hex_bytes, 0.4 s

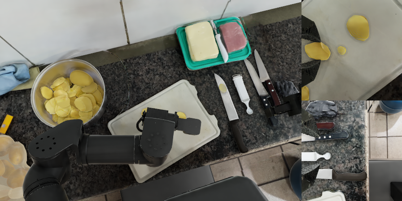R 416 796 140, 0 100 0, -97 0 -25, 56. L 23 930 100, -1 100 1, -16 1 -99, 37. Camera 958, 0 98 22, 100 0 0

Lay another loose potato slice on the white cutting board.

80080080080080080068E7F67F882C80C8088057D6
